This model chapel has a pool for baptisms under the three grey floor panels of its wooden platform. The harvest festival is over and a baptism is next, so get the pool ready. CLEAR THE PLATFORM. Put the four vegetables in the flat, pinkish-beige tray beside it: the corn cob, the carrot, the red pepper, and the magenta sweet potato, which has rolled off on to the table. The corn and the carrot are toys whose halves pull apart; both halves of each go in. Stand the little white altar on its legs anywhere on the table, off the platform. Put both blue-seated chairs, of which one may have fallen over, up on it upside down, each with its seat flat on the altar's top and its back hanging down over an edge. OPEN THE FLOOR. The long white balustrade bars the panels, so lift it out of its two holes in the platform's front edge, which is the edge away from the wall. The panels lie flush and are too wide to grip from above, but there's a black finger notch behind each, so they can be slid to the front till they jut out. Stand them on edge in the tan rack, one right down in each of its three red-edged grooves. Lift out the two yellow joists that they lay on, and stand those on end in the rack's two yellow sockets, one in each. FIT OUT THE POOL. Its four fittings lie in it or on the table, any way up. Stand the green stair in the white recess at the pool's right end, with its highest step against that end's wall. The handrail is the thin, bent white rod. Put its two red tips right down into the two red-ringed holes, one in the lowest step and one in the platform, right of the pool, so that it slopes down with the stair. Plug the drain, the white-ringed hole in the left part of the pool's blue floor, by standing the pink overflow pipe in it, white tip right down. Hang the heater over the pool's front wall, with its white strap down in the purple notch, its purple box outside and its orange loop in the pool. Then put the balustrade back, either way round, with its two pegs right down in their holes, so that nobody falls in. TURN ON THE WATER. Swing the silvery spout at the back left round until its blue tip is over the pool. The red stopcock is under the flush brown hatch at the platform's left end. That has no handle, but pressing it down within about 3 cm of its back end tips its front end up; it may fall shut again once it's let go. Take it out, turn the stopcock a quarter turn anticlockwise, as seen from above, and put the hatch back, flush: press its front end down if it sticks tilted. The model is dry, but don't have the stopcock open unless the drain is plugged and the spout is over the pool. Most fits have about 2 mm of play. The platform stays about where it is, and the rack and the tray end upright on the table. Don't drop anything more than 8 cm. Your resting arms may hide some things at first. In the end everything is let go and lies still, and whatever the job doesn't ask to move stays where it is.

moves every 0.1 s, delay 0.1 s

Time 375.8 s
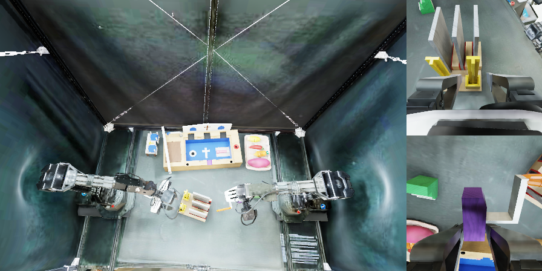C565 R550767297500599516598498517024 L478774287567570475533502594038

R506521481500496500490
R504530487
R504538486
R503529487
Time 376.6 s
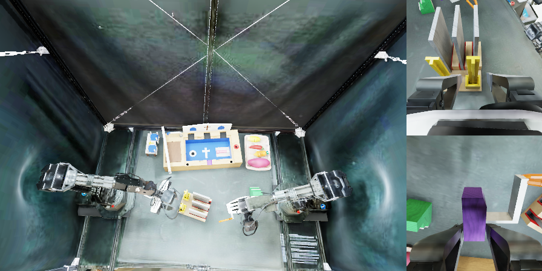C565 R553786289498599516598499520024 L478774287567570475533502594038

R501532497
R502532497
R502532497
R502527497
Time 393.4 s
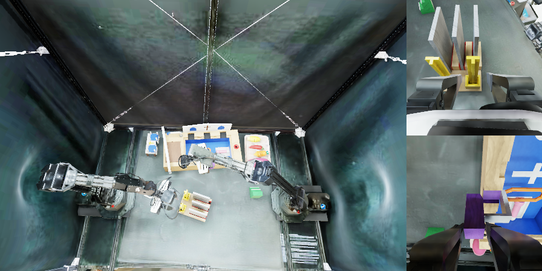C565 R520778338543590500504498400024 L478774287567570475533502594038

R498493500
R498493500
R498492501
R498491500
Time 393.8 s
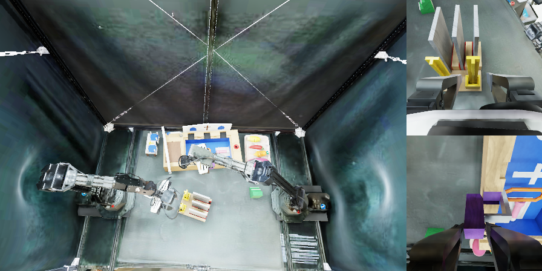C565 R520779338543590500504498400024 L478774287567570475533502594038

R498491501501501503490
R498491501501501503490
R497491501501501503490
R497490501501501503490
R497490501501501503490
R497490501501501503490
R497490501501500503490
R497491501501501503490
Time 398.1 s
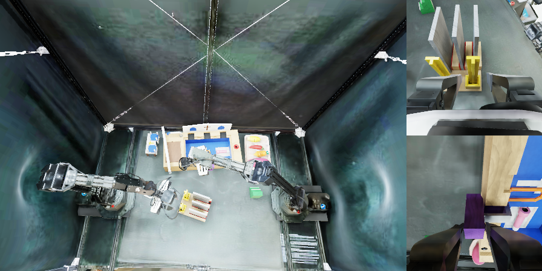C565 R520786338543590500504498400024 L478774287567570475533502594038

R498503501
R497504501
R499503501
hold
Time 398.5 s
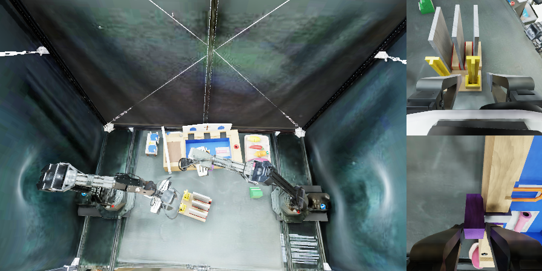C565 R519788338542591500505498400024 L478774287567570475533502594038

hold
hold
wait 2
R500500501501501501517
R499500501501501501517
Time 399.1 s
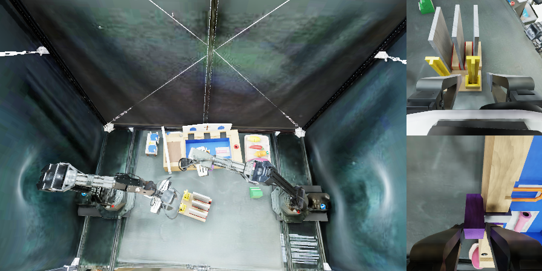C565 R519789338542591501505499400024 L478774287567570475533502594038

R499499502501501501515
R498495502
R498495502
R498494503501501503500
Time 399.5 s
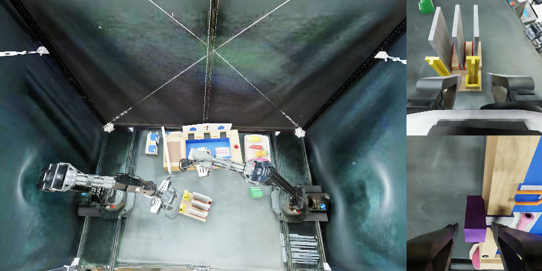C565 R520790338543590500504498400040 L478774287567570475533502594038

R498495502
R495477503
R492459502
R502458513502501502500
R514468524502500501500
R519475529
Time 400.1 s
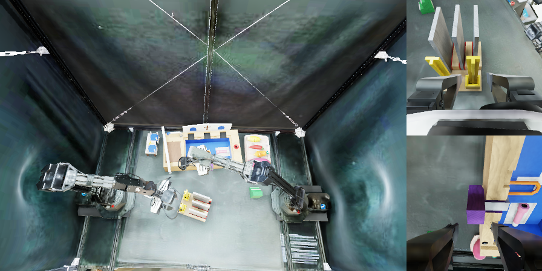C565 R520783338545589500505497400040 L478774287567570475533502594038

R525474535503502502500
R528476536503502502500
R528479535503501501500
R529479535503501502500
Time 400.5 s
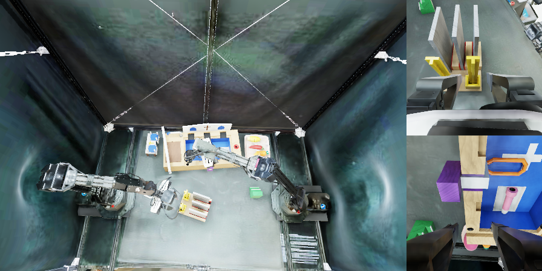C565 R529780348547588499505497400040 L478774287567570475533502594038

R530480535503502501500
R528480534503502502500
R519482525503502502500
R516483521503501503500
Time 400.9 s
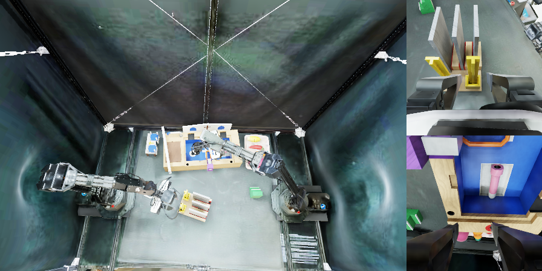C565 R538778358550587499504496400040 L478774287567570475533502594038

R514483519503500502500
R514483519503501502500
R513483518503501503500
R512483515503501503500
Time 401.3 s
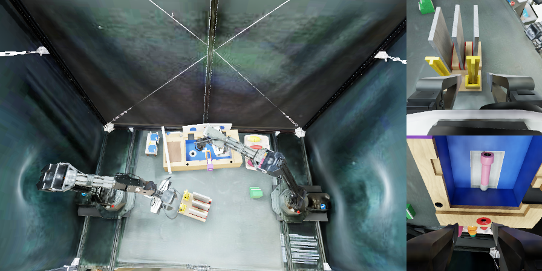C565 R542777362551586499504496400040 L478774287567570475533502594038

R510484513504501503500
R509484512504501503500
R508485512503501503500
R508484513503501503500
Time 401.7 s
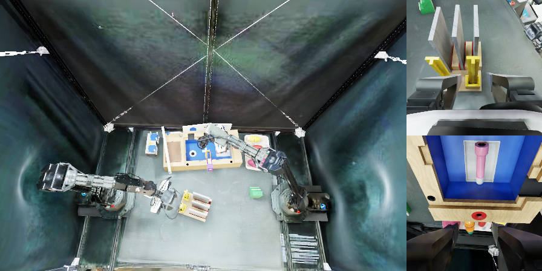C565 R545777365551586499504496400040 L478774287567570475533502594038

R508485512503501503500
R506485510503501503500
R503485508504501503500
R503485506503501503500
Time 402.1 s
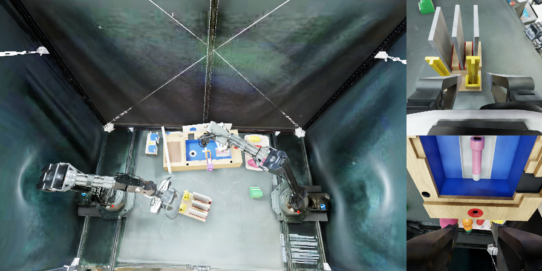C565 R546777367552586499504496400040 L478774287567570475533502594038

R502486506503501503500
R502485506503501504500
R502485505503501504500
R501486506503501503500
R502486506503501503500
R501486506503501503500
R501486506503501504500
R501486507503501504500
R501486506503501504500
R501486506503501504500
R491497505504501504500
R481508503503501504500
R472518502503500503500
R475515501503500503500
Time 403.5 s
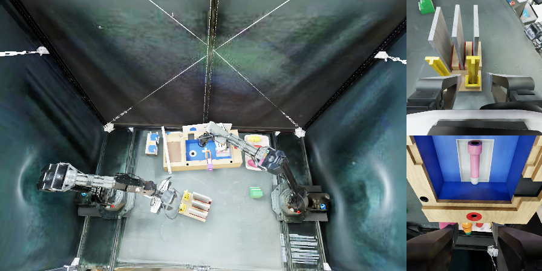C565 R544779367551586499503497400040 L478774287567570475533502594038

R474515500503500503500
R472518501503500503500
R469521501503500503500
R476513500502500503500
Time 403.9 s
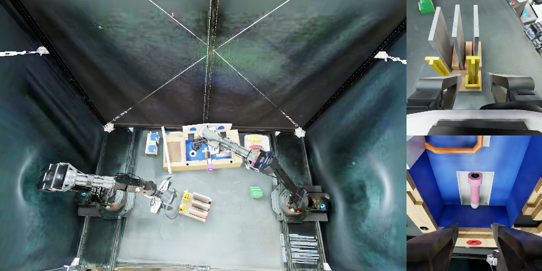C565 R536789366552586500504497400040 L478774287567570475533502594038

R484513501502501503500
R491514503503501503500
R494512504503501504500
R498511505502501503500
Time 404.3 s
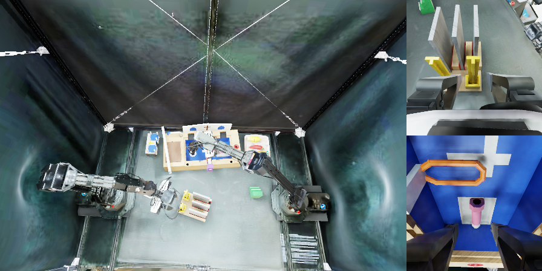C565 R531796365551586500504497400040 L478774287567570475533502594038

R500509504
R501508504
R501505504502501502500
R501504505
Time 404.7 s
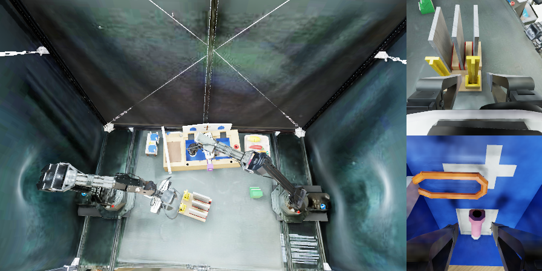C565 R532801365551586500505497400040 L478774287567570475533502594038

R501502505502501502500
R500502505502501502500
R501501505502501502500
R500499505502501502500
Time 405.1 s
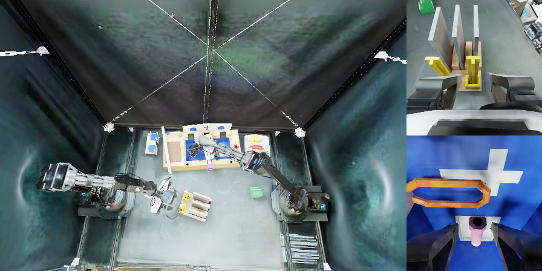C565 R532805364551586500505497400040 L478774287567570475533502594038

R500497506502501502500
R499496506502501502500
R499496506502501502500
R500496505502502502500
R500497505502501502500
R500496505502502502500
R500496505502501502500
R499496505502501502500
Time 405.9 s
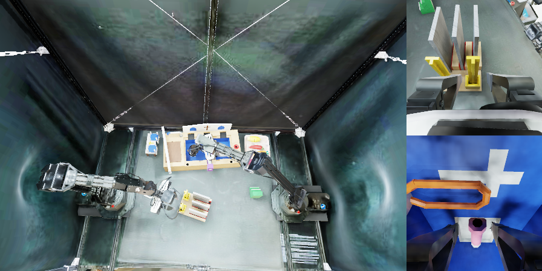C565 R532805365551586501505498400040 L478774287567570475533502594038

R499496505502501502500
R499496505
R500496505
R500497505
R499496505
R499496505
R499496505502502502460
R500497505501502502460
R500496505501501502474
R499495504501501502480
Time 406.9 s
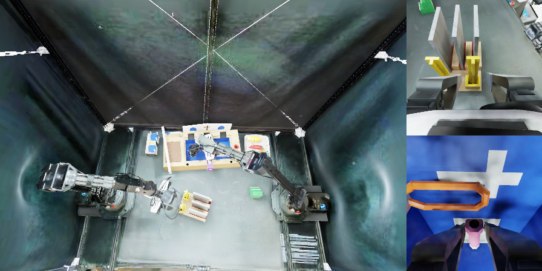C565 R532805365550586501505498400022 L478774287567570475533502594038

R499496504501501502480
R500496504501501502480
R500475504
R500455505
R499437505502501502490
R498425507503502504490
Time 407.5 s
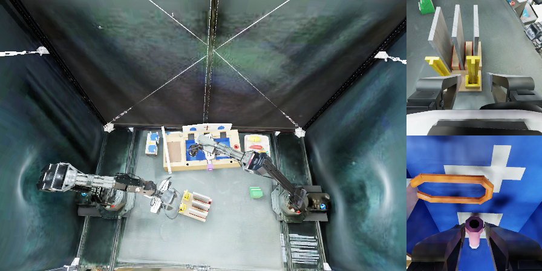C565 R532801364552585499505496400022 L478774287567570475533502594038

R490438507503502513490
R483455506503501522490
R478469507502501527490
R479476507502502528490
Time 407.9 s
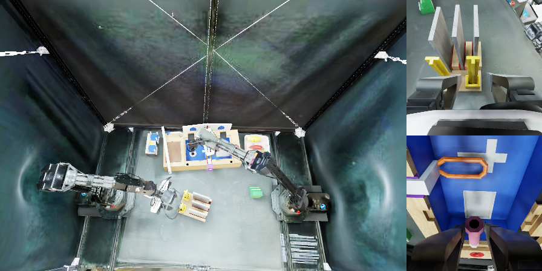C565 R528788364542591498506496400022 L478774287567570475533502594038

R479480506501502528490
R479480505501502528490
R478480505501502528490
R478479505501502528490
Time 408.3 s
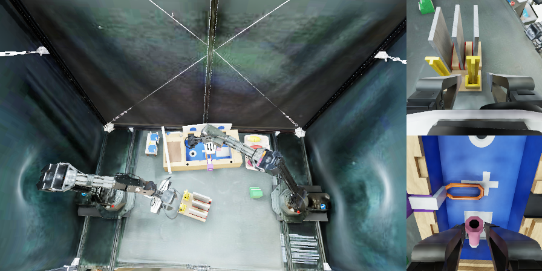C565 R521787363514599496506495400022 L478774287567570475533502594038

R477480505501502528490
R477479505501502529490
R477478506501502529490
R477478506501502528490
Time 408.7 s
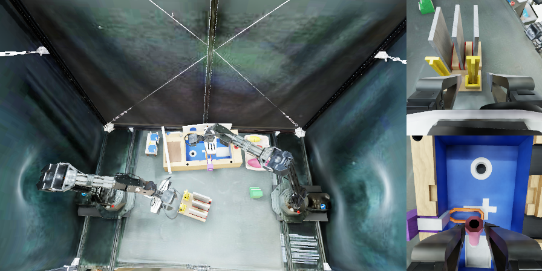C565 R513786362485599493507494400022 L478774287567570475533502594038

R477478506501502528490
R477477506501503528490
R477477506501503528490
R478477507500503528490
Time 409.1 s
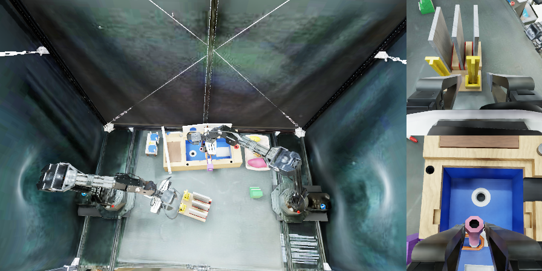C565 R505785361457590490509494401022 L478774287567570475533502594038

R478477507500503528490
R478477507500504528490
R479477508499505528490
R479477507499505527490
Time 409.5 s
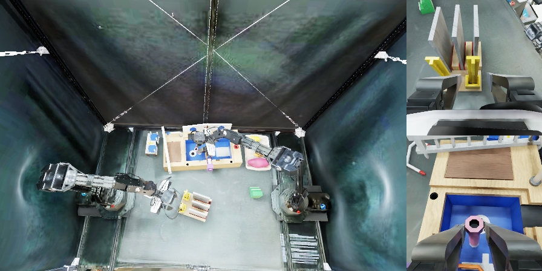C565 R497783360433573488512495401022 L478774287567570475533502594038

R487478509499505519490
R494488509498505511490
R497496509499504506490
R499501509500503504490
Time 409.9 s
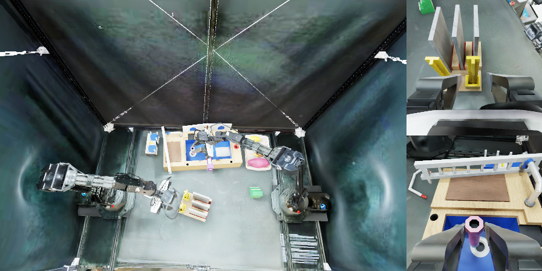C565 R493780360420558489511495401022 L478774287567570475533502594038

R499502508500502503490
R500502508500502503490
R500502509500503503490
R500501508500503503490
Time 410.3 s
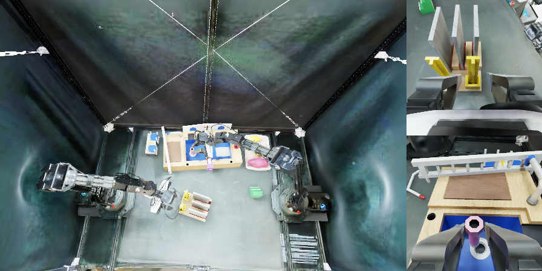C565 R492783360418556489511495401022 L478774287567570475533502594038

R499500509500502503490
R500497508
R501495508
R501493509
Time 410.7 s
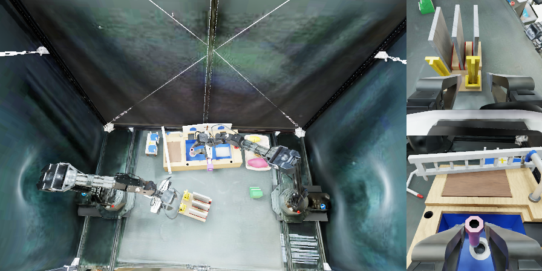C565 R492785360417555489510495401022 L478774287567570475533502594038

R501493508
R501493508
R501492508
R501492508
R501492508
R501492508
R501493508
R501493507
R499493504
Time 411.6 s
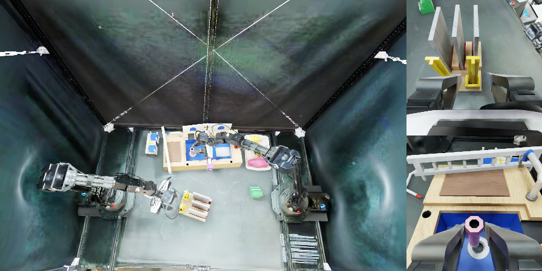C565 R492785361417555489509495401022 L478774287567570475533502594038

R499493503
R499493503
R499494503
R499493503
R499493503
R499493503
R499493503
R499494503
R498493502
R499494502
R499494502
R499494502
R499494502
R498494501
R498494501
R499495500
R499495500
R499496500
R499496500
R499500500
R499506500
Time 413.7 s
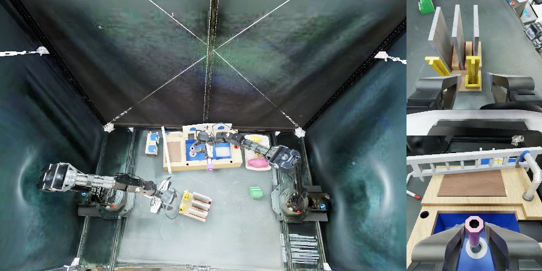C565 R492784362417554490509495401022 L478774287567570475533502594038

R499510501
R500516500
R501516499
R502518499
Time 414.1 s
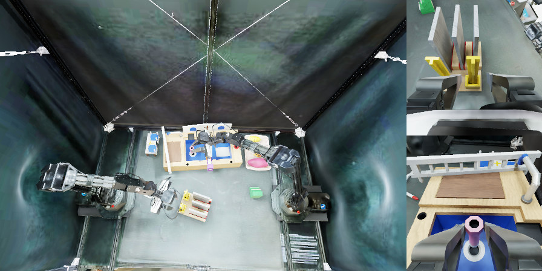C565 R491784363415553491509497400022 L478774287567570475533502594038

R502519498
R503520497
R503520498
R503521497
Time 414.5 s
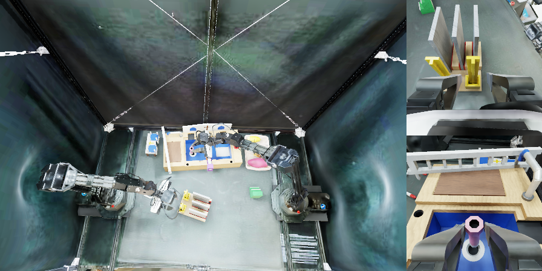C565 R491787363415552491509497400022 L478774287567570475533502594038

R503520497
R504518497499500497490
R504519496499500497490
R504518496499500497490
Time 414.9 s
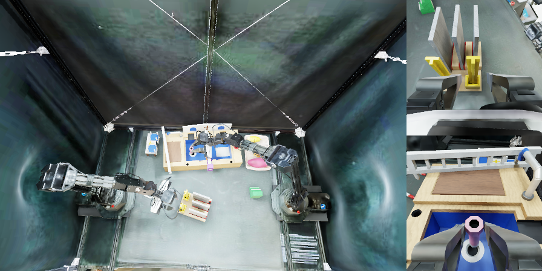C565 R491787363415551491509497400022 L478774287567570475533502594038

R504518496498500496490
R504518495498500496490
R504518496499499496490
R504518496499499496490
R504518496499499496490
R504518496499499496490
R504518496499499496490
R504518496499499496490
R504518496499499496490
R504518496499499496490
R505509496499499496490
R505500496499499496490
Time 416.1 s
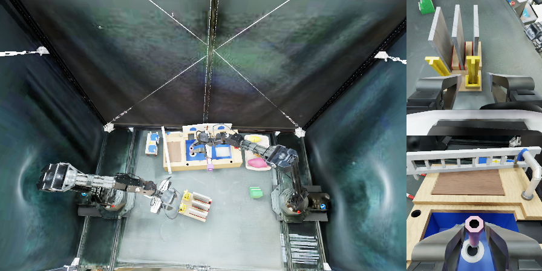C565 R491787363414551492508497400022 L478774287567570475533502594038

R505492496499499497490
R504483498
R502482499
R500487500
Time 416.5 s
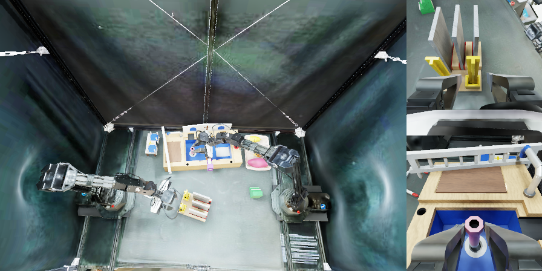C565 R492786362417554490509495400022 L478774287567570475533502594038

R500492500
R500493501
R499493501
R499494501
R499494501
R500495501
R499494500
R499495500
R500495501
